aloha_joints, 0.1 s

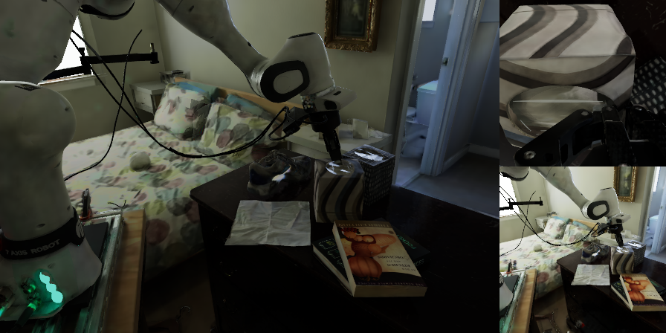R joints 55 39 -43 -111 29 153 19, 666 138 144, 28 -11 -95, 35 94 0, 9. Camera 267 -551 525, 20 88 -44, 97 -25 -6
[0.963, 0.689, -0.749, -1.937, 0.510, 2.663, 0.333, 0.11]

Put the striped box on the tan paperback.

[0.983, 0.645, -0.784, -1.948, 0.479, 2.631, 0.342, 0.00]
